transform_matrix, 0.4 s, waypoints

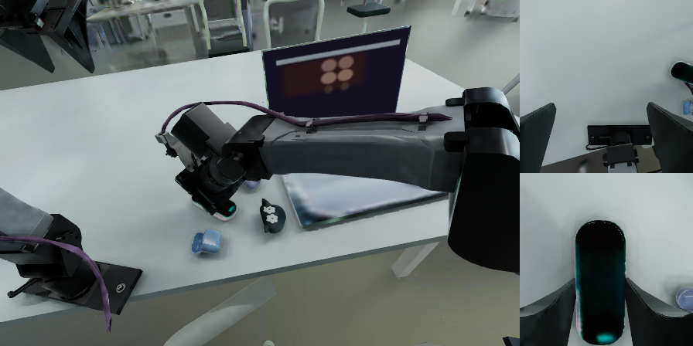R 205 212 22, 26 62 -74, 92 -38 0, 46. L 273 443 299, 44 1 -90, -1 -100 -1, 87. Camera -79 6 420, 67 20 -71, 20 -98 -9
right matrix: 0.281 0.924 0.258 0.205 0.682 -0.382 0.624 0.212 0.676 0.000 -0.737 0.022; gripper: 0.046
left matrix: 0.897 -0.009 0.441 0.273 -0.012 -1.000 0.006 0.443 0.441 -0.010 -0.897 0.299; gripper: 0.087

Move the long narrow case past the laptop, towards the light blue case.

right matrix: 0.268 0.928 0.260 0.208 0.677 -0.374 0.634 0.217 0.685 0.006 -0.728 0.020; gripper: 0.000
left matrix: 0.897 -0.009 0.442 0.273 -0.013 -1.000 0.006 0.443 0.442 -0.011 -0.897 0.299
